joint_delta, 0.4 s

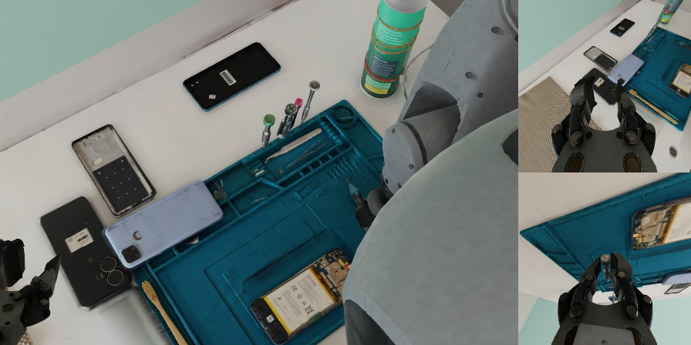R joints 15 -68 -53 -125 -73 -34 37, 222 -112 43, 8 4 -100, 25 97 6, 17. L joints -1 -9 40 -96 32 -21 28, 399 302 159, 57 -70 -42, -77 -63 1, 34. Camera 29 236 858, 39 -28 -88, -58 -82 0

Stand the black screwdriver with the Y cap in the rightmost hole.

R550621496470485542414483 L500500500500500500500501
